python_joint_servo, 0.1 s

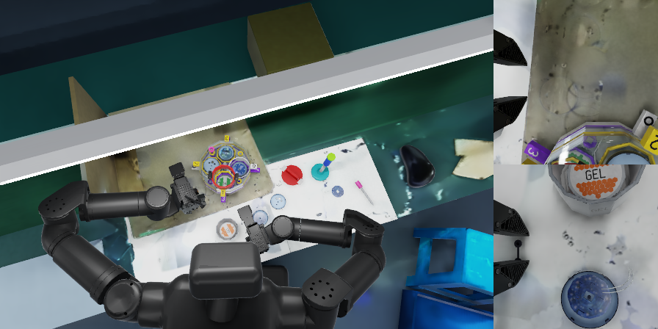R joints -51 -46 92 -126 -130 31 -79, 195 -91 5, 0 0 -100, 45 -89 0, 31. L joints 95 123 71 -134 163 -17 74, 308 157 96, -1 0 -100, 47 -88 0, 41. Camera 76 -48 1329, 32 1 -95, 6 -100 1
right.servo_j([-0.885, -0.795, 1.600, -2.201, -2.274, 0.548, -1.387])
right.gripper.move(0.031)
left.servo_j([1.654, 2.143, 1.241, -2.333, 2.839, -0.291, 1.298])
left.gripper.move(0.041)

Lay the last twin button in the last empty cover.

right.servo_j([-0.895, -0.802, 1.592, -2.223, -2.303, 0.544, -1.409])
right.gripper.move(0.029)
